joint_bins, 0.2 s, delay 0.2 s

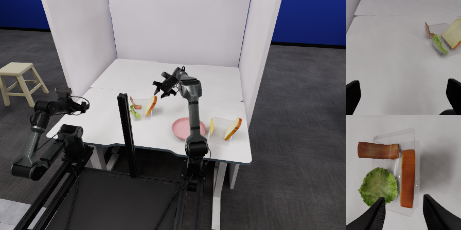R joints 21 126 -103 38 55 -11, 452 -25 160, 16 61 -77, 27 -78 -56, 43. L joints 0 0 -30 1 66 -2, 101 307 269, 86 -2 -52, -1 -100 2, 100. Camera -754 -336 912, 79 14 -59, 18 -98 0

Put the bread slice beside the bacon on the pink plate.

132 129 140 136 110 128 107 128 128 128 128 128 128 255
